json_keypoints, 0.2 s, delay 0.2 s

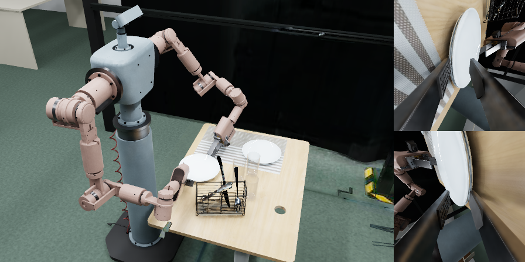R 317 -111 41, -11 88 -47, -15 -48 -87, 31. L 381 84 38, -24 -83 -51, -15 -48 86, 30. Camera 784 -1241 1123, -28 78 -56, 94 34 0
{"right": {"points": [330.8, -216.4, 96.7, 321.0, -98.8, 63.0, 313.4, -123.4, 18.5]}, "left": {"points": [410.5, 182.9, 98.9, 377.7, 71.5, 59.7, 385.0, 95.5, 16.9]}}

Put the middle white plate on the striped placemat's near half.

{"right": {"points": [331.0, -215.6, 97.8, 320.1, -102.3, 56.2, 315.1, -118.9, 26.5]}, "left": {"points": [410.0, 182.1, 100.4, 378.6, 74.8, 53.7, 383.7, 91.3, 24.6]}}
